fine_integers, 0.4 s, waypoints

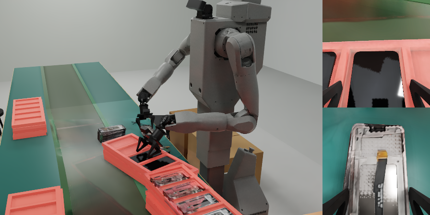R 354 -274 47, 7 58 -81, 99 -13 -1, 76. L 510 182 113, 74 30 -60, 34 -94 -4, 89. Camera 951 1707 943, -31 -89 -34, -94 33 0
35396,-27386,4695,-19992,-17444,-6333,7607,50968,18197,11341,-26128,-4387,-12964,8861

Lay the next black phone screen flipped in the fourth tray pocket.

35396,-27386,8695,-20077,-16249,-6366,6500,50800,17726,14841,-27312,-5224,-13633,9000
